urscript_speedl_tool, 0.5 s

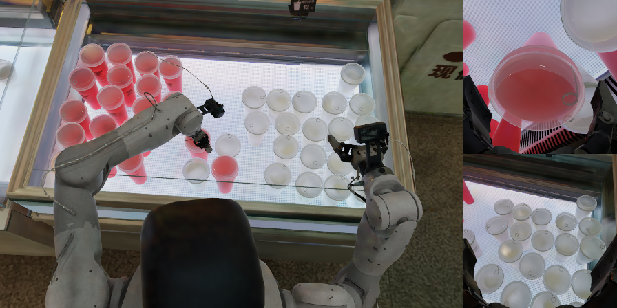R 330 881 443, -18 25 95, 98 -2 19, 126. L -95 1155 543, 13 98 13, 66 1 -75, 112. Camera 1331, 1 92 39, 100 -1 0

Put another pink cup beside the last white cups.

speedl(in_tool([0.000, 0.000, 0.000, 0.00, 0.00, 0.00]), a=5) # right
rq_move(0) # right
speedl(in_tool([-0.045, -0.061, -0.277, 0.06, 0.19, -0.17]), a=5) # left
rq_move(26) # left
